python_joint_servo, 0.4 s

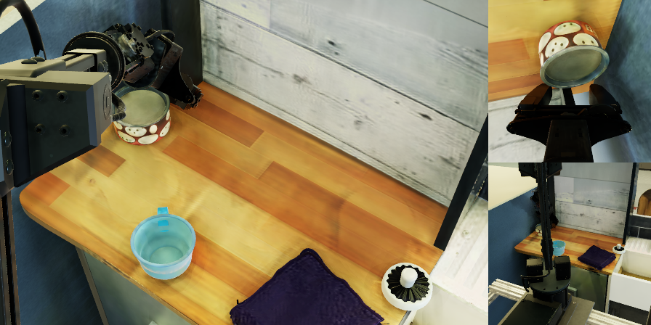R joints 31 35 3 -37 16 68, 425 219 39, 62 16 -77, 2 98 22, 48. Camera 9 -150 595, 52 34 -79, 54 -84 0
arm.servo_j([0.535, 0.610, 0.056, -0.637, 0.279, 1.190])
arm.gripper.move(0.048)

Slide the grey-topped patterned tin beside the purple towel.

arm.servo_j([0.488, 0.606, 0.007, 0.077, 0.450, 0.299])
